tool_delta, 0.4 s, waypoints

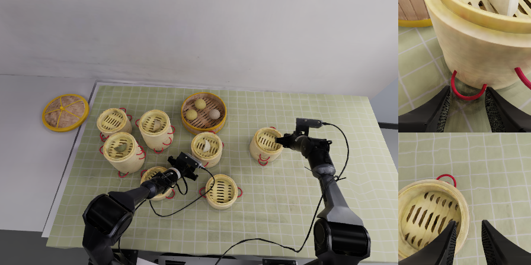R 371 781 379, 6 85 52, 99 0 -11, 27. L -26 902 324, 44 68 59, 80 0 -60, 40. Camera 926, 1 89 46, 100 -1 0

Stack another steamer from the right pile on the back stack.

R497500505500499500501 L500500500500500499460
